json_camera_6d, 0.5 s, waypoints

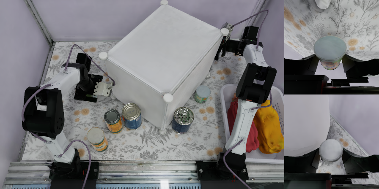R 337 -235 1086, -86 -27 44, 47 -75 46, 67. L -270 -18 1031, 7 32 95, -18 94 -30, 75. Camera 945, -2 -51 -86
{"right": {"position": [0.337, -0.235, 1.086], "rotation": [-0.207, -0.603, -0.771, 0.472, -0.751, 0.461], "gripper": 0.067}, "left": {"position": [-0.270, -0.018, 1.031], "rotation": [0.980, 0.154, -0.124, -0.184, 0.936, -0.299], "gripper": 0.075}}

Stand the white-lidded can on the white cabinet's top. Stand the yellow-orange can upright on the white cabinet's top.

{"right": {"position": [0.347, -0.244, 1.073], "rotation": [-0.181, -0.592, -0.785, 0.500, -0.743, 0.445], "gripper": 0.026}, "left": {"position": [-0.272, -0.015, 1.034], "rotation": [0.982, 0.150, -0.113, -0.178, 0.933, -0.312], "gripper": 0.033}}
